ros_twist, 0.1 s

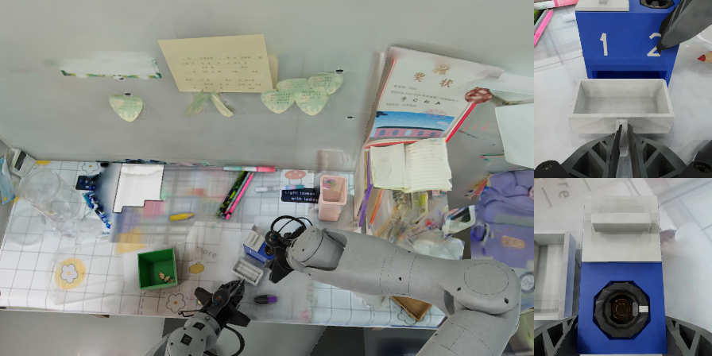R 375 -21 58, 22 40 -89, 88 -48 0, 44. L 307 55 33, 73 -39 -56, -47 -88 1, 8. Camera 66 -32 1227, 41 2 -91, 4 -100 -1

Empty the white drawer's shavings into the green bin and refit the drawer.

right_twist: {linear: {x: 0.000, y: 0.000, z: 0.000}, angular: {x: 0.00, y: 0.00, z: 0.00}}
right_gripper: {position: 0.030}
left_twist: {linear: {x: 0.007, y: -0.009, z: -0.016}, angular: {x: 0.05, y: 0.07, z: -0.07}}
left_gripper: {position: 0.000}
